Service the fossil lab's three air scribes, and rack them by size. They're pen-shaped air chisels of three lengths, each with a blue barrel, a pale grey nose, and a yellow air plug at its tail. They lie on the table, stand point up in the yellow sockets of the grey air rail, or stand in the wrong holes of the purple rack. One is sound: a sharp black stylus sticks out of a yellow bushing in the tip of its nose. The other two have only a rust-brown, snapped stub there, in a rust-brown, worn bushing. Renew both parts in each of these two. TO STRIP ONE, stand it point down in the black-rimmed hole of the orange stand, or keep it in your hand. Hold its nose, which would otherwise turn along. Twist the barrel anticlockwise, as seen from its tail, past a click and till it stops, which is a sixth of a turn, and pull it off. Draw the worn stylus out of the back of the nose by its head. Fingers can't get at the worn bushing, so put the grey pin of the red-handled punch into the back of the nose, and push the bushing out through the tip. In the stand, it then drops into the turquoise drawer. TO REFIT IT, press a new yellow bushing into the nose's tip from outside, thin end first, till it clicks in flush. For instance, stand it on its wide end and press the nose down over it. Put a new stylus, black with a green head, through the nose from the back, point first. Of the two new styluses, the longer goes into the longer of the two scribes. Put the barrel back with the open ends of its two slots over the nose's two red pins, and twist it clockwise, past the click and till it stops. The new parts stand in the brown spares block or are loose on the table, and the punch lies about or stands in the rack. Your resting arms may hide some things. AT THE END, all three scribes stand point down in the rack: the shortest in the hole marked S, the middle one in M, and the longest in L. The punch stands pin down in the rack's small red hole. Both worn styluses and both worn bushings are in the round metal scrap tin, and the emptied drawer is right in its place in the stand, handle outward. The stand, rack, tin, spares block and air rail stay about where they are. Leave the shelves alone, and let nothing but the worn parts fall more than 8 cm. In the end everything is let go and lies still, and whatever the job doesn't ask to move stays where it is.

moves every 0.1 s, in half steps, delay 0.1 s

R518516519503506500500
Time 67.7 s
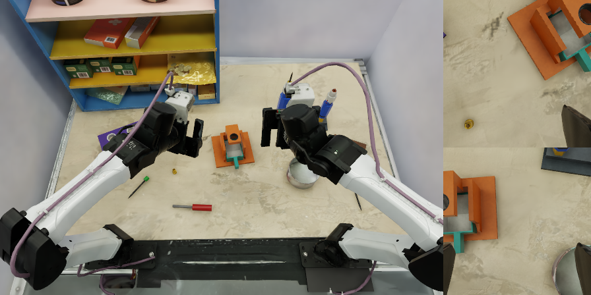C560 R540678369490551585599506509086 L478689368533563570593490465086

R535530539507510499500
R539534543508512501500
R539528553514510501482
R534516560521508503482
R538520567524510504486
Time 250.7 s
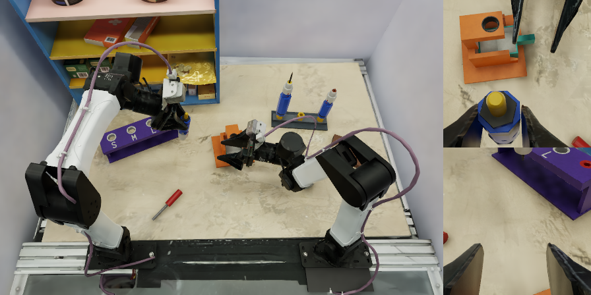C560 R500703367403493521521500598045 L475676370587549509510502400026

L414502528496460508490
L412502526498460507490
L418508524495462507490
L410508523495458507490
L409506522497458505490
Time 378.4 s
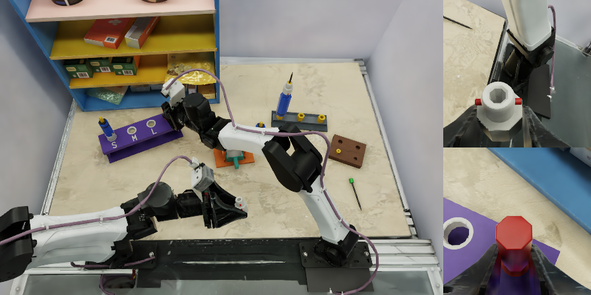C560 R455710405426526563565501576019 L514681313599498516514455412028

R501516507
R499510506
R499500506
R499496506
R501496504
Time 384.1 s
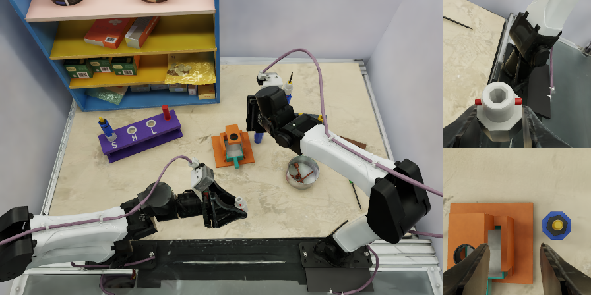C560 R526694388480558579598514514036 L514681313599498516514455412028

R607542450475520492500
R589540454478516492500
R589538454478516495500
R587540451478516495500
R598544449473518496500
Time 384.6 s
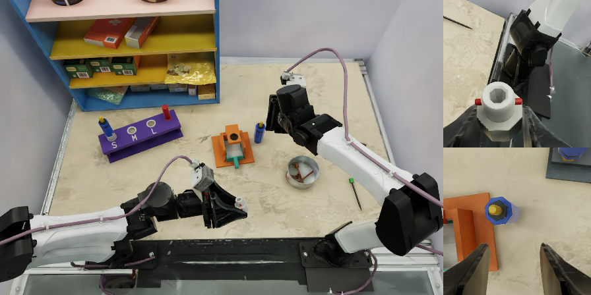C560 R541695386490563577599514501036 L514681313599498516514455412028

R584542451475516495500
R582542452476516496500
R581548448473516496500
R593552446472518497500
R580546449476516496500
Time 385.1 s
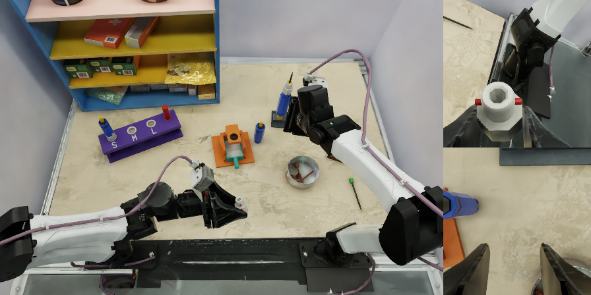C560 R556696384500568574598513488036 L514681313599498516514455412028

R577548449476516496500
R573550447475514498500
R586554447472518497500
R574550451475514498500
R567558449472514497500
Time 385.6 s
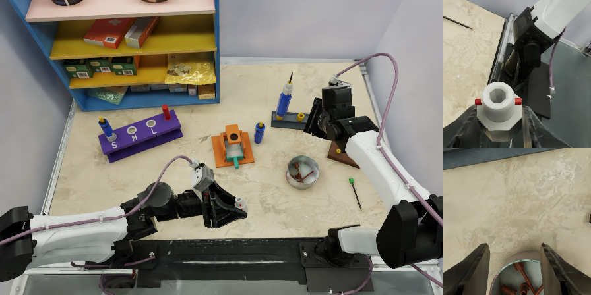C560 R572699382511572568595513471036 L514681313599498516514455412028

R564564449472514497500
R574574449469520500500
R561570452470516499500
R550574453469516500500
R535574455469514500500
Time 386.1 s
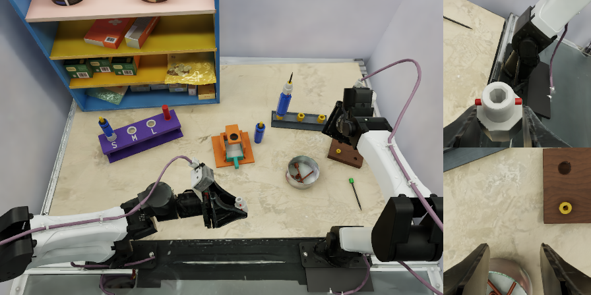C560 R586703381521576561589511456036 L514681313599498516514455412028

R537572456470516502500
R538570455470518502500
R528558456474514501500
R518554459476514502500
R514550460477516501500
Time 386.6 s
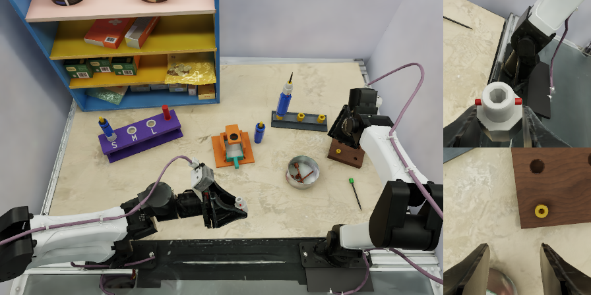C560 R592708380525581553586508449036 L514681313599498516514455412028

R515552462476518502500
R516548463476520502500
R517544465477520501500
R517538467479520499500
R514528470482516500500
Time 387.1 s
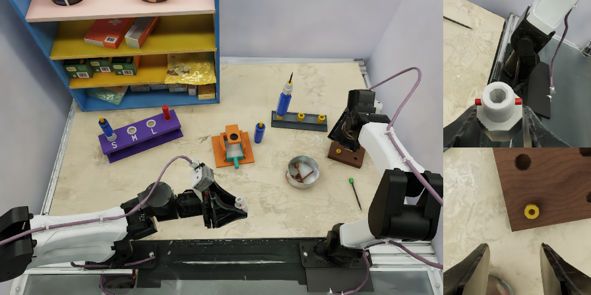C560 R594714379528584546581505441036 L514681313599498516514455412028

R511520473486512499500
R508512475487508497500
R505510475489506499500
R505510475489506499500
R504510473489504499500
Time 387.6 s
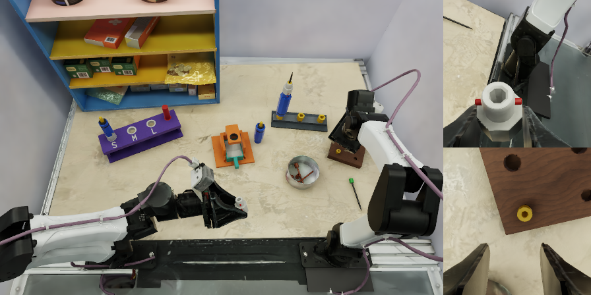C560 R595716379530585543578504438036 L514681313599498516514455412028

R504510476489504499500
R503508482492502499500
R501506489494502499500
R501504494
hold
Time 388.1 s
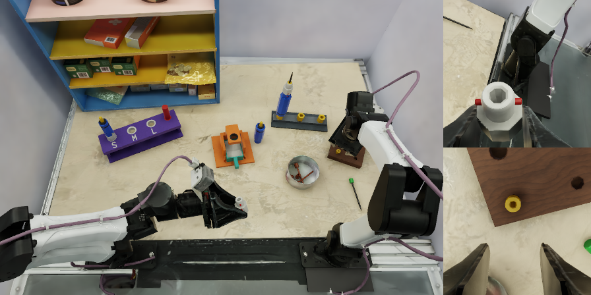C560 R595717376531587538577500436036 L514681313599498516514455412028

hold
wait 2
R503516513
R508528522
R509532526
R512530527
